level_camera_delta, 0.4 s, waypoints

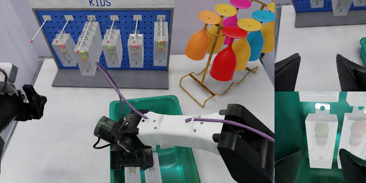R -47 693 276, -7 97 22, 100 5 7, 66. L -322 476 396, 13 25 96, 99 -1 -13, 66. Camera 751, -3 76 65, 100 4 0

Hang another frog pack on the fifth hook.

R497519501500500500501 L500500500500500500499
